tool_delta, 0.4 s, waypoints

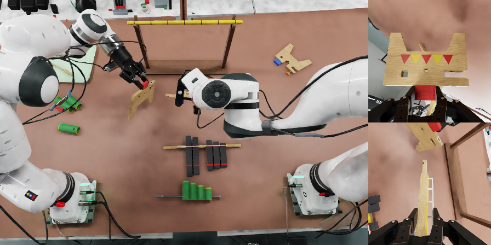R 34 793 412, -11 89 45, 14 -44 89, 33. L -193 835 499, 60 47 -64, 42 50 76, 41. Camera 1039, -2 93 36, 100 2 0

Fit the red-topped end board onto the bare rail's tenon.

R522454499471515499467 L491502496503497501459
